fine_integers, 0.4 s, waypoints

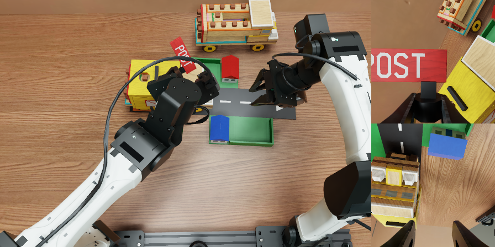R 331 -138 221, 2 56 -83, -100 -5 -6, 35. L 355 52 295, 90 -10 -44, -43 -42 -80, 23. Camera 18 44 908, 34 -2 -94, -3 -100 1
33145,-13753,22092,-19386,18011,5242,3454,35452,5242,29528,-19013,13010,-12725,2323

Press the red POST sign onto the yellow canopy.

33048,-13025,21679,-18722,18225,6366,3504,32537,1423,27071,-14720,14066,-13489,1041
